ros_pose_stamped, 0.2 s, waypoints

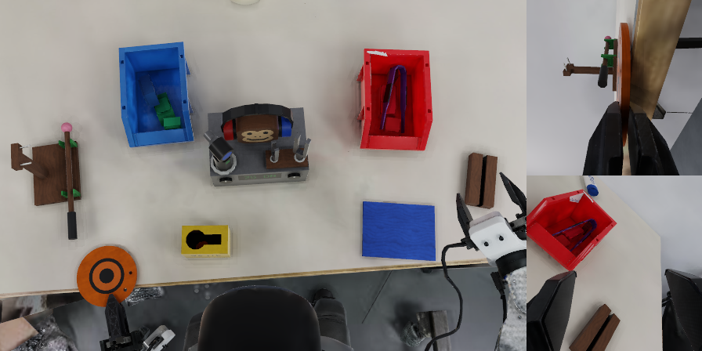R 259 -329 182, 95 17 -26, 30 -74 60, 62. L 115 259 3, 97 26 0, 0 -1 -100, 5. Camera 89 -1 922, 26 0 -97, -2 -100 0
right_pose: {position: {x: 0.2585, y: -0.3294, z: 0.1816}, orientation: {x: 0.724, y: 0.327, z: 0.588, w: 0.149}}
right_gripper: {position: 0.0624}
left_pose: {position: {x: 0.1147, y: 0.2592, z: 0.0030}, orientation: {x: -0.563, y: 0.428, z: -0.434, w: 0.559}}
left_gripper: {position: 0.0050}

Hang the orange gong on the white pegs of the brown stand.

right_pose: {position: {x: 0.2585, y: -0.3292, z: 0.1816}, orientation: {x: 0.724, y: 0.327, z: 0.588, w: 0.150}}
right_gripper: {position: 0.0628}
left_pose: {position: {x: 0.1158, y: 0.2599, z: 0.0145}, orientation: {x: -0.565, y: 0.429, z: -0.434, w: 0.556}}
left_gripper: {position: 0.0000}
